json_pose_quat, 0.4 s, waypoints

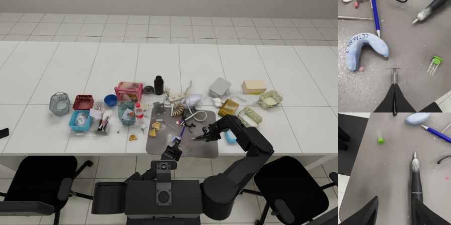R 440 -286 83, -9 50 -86, 99 17 0, 45. L 381 -91 24, 61 -38 -70, -53 -85 0, 1. Camera -140 4 1212, 57 -3 -82, -2 -100 3
{"right": {"position": [0.440, -0.286, 0.083], "rotation": [0.200, -0.622, -0.739, -0.168], "gripper": 0.045}, "left": {"position": [0.381, -0.091, 0.024], "rotation": [0.109, 0.885, -0.253, 0.375], "gripper": 0.001}}

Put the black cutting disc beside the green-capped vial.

{"right": {"gripper": 0.046}, "left": {"position": [0.378, -0.092, 0.015], "rotation": [0.107, 0.888, -0.259, 0.364], "gripper": 0.000}}
